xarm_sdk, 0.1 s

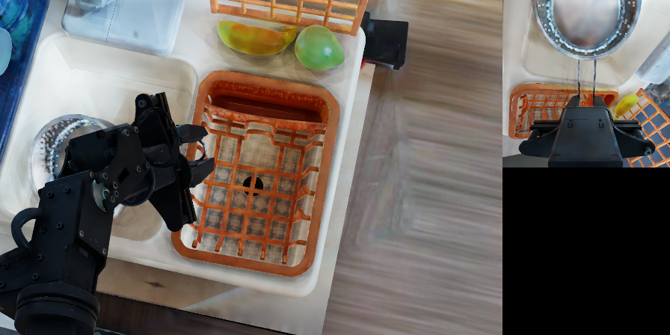R 223 -29 37, 46 -27 -85, 86 39 34, 21. Camera 66 -105 662, 24 4 -97, 18 -98 0
arm.set_servo_cartesian([223.2, -28.6, 36.6, 158.2, 24.3, 105.3])
arm.set_gripper_position(311)

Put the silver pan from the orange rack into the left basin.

arm.set_servo_cartesian([225.9, -26.8, 30.6, 158.2, 24.1, 106.4])
arm.set_gripper_position(0)
